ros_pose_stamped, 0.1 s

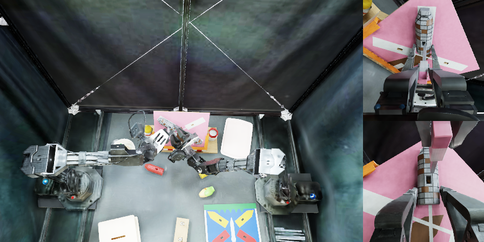R 245 36 196, 77 63 11, 34 -56 76, 32. L 184 60 248, 67 -37 -65, 40 -55 73, 11. Camera -217 18 1244, 43 -2 -90, 2 -100 3
right_pose: {position: {x: 0.2453, y: 0.0357, z: 0.1962}, orientation: {x: 0.476, y: 0.466, z: 0.743, w: 0.069}}
right_gripper: {position: 0.0317}
left_pose: {position: {x: 0.1842, y: 0.0601, z: 0.2483}, orientation: {x: 0.841, y: 0.341, z: 0.265, w: 0.326}}
left_gripper: {position: 0.0114}

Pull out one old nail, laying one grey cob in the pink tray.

right_pose: {position: {x: 0.2458, y: 0.0349, z: 0.1991}, orientation: {x: 0.478, y: 0.460, z: 0.746, w: 0.068}}
right_gripper: {position: 0.0000}
left_pose: {position: {x: 0.1799, y: 0.0571, z: 0.2517}, orientation: {x: 0.841, y: 0.340, z: 0.262, w: 0.330}}
left_gripper: {position: 0.0000}
